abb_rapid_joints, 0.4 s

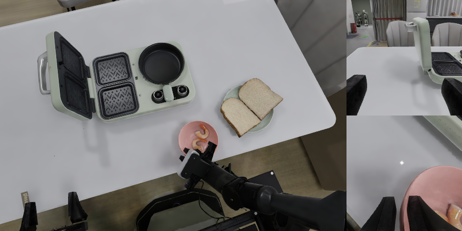R joints 57 85 -20 46 -25 -47, 228 -74 46, 63 40 -67, 69 -69 23, 11. L joints 0 -1 3 5 5 -4, 184 289 182, 100 -2 -4, -2 -100 -4, 83. Camera 146 -15 763, 30 -7 -95, -25 -97 -1
T_ROB_R: MoveAbsJ [56.9,85.1,-19.9,46.1,-25.0,-46.5], vmax, fine, tool0;
T_ROB_R: g_MoveTo 10.7;
T_ROB_L: MoveAbsJ [0.2,-1.3,3.2,5.2,4.7,-4.4], vmax, fine, tool0;
T_ROB_L: g_MoveTo 83.2;

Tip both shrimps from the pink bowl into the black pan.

T_ROB_R: MoveAbsJ [56.7,85.4,-19.3,47.5,-27.4,-47.2], vmax, fine, tool0;
T_ROB_R: g_MoveTo 0.0;
